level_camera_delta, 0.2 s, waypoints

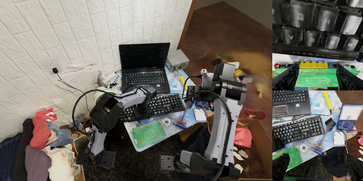R 299 588 351, 0 89 46, 100 3 -5, 94. L 57 862 334, 11 97 -23, 93 -2 36, 62. Camera 898, 1 84 54, 100 -1 0

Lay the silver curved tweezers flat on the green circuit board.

R500500500 L493468499501521500499
